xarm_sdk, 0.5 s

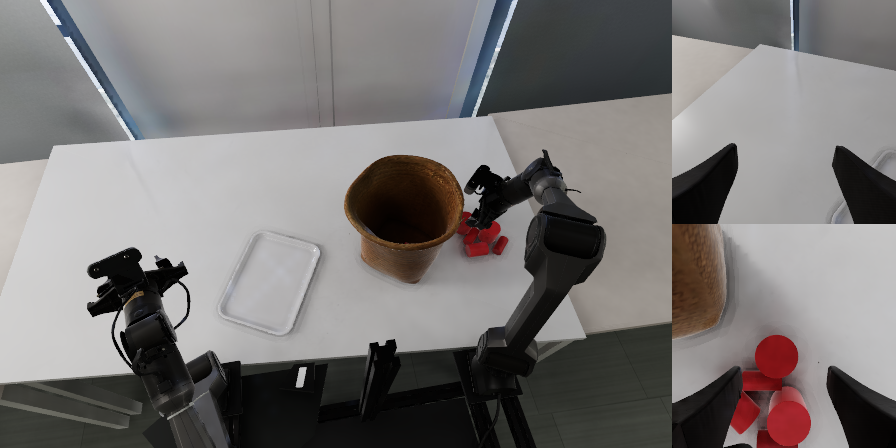R 374 -357 89, 24 28 -93, 78 -63 1, 73. L 172 393 280, 75 44 -50, 46 -88 -10, 79. Camera -182 21 972, 53 -1 -85, -6 -100 -2
right.set_servo_cartesian([373.9, -356.7, 88.8, 179.3, -21.6, 51.4])
right.set_gripper_position(620)
left.set_servo_cartesian([172.0, 392.7, 280.0, -169.1, -59.4, 18.0])
left.set_gripper_position(675)

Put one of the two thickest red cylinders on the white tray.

right.set_servo_cartesian([367.1, -356.6, 72.5, 181.9, -22.1, 50.1])
right.set_gripper_position(623)
left.set_servo_cartesian([172.0, 392.5, 279.9, -169.0, -59.3, 17.8])
left.set_gripper_position(681)
